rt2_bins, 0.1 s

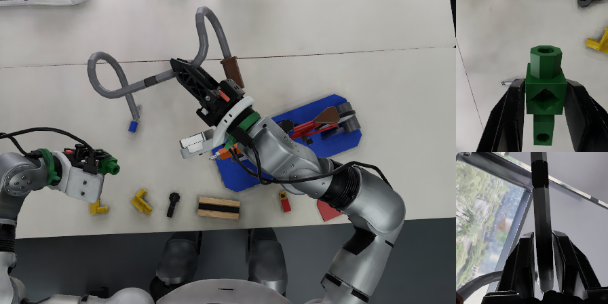R 369 69 362, 67 74 4, -37 29 88, 12. L 253 237 149, 21 -52 -83, -88 27 -39, 26. Camera 176 -7 862, 15 2 -99, 3 -100 -1

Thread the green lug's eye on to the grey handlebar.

0 128 128 128 128 128 128 255 128 128 128 128 128 128 255
